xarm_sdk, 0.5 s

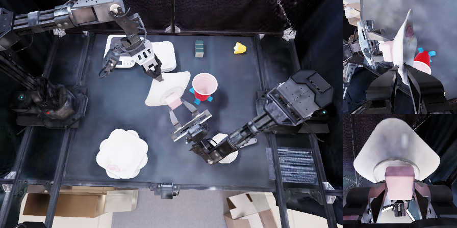R -50 -20 201, 77 59 26, -55 81 -21, 35. L -1 32 282, -33 -37 -87, 81 36 -46, 7. Camera -314 -22 805, 35 2 -94, 3 -100 -1
right.set_servo_cartesian([-50.0, -20.4, 200.5, -39.2, 70.4, -3.5])
right.set_gripper_position(491)
left.set_servo_cartesian([-0.7, 32.3, 281.5, -152.1, 10.6, 119.1])
left.set_gripper_position(103)

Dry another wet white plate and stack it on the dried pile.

right.set_servo_cartesian([-27.5, -15.1, 200.7, -38.1, 69.8, -2.6])
right.set_gripper_position(0)
left.set_servo_cartesian([0.5, 32.4, 281.4, -152.2, 10.5, 119.1])
left.set_gripper_position(0)
